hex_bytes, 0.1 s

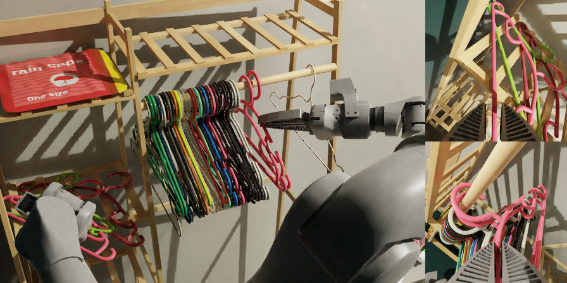R 122 626 1063, -92 21 32, 37 75 55, 8. L -317 806 852, -23 77 60, 47 -45 76, 23. Camera 824, 0 54 84, 100 0 0

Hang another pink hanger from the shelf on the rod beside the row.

7F88097FF7FC7F8804FFF80580180D800800800CFB
